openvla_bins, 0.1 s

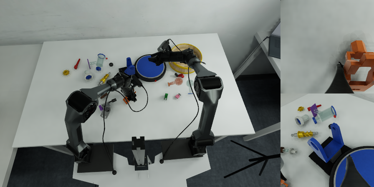R 68 -215 971, -82 -8 56, 46 -67 58, 31. L -62 17 998, 10 39 91, 60 71 -37, 41. Camera 924, -1 -46 -89

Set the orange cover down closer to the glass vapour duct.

128 128 128 128 128 128 82 128 127 126 128 128 128 69
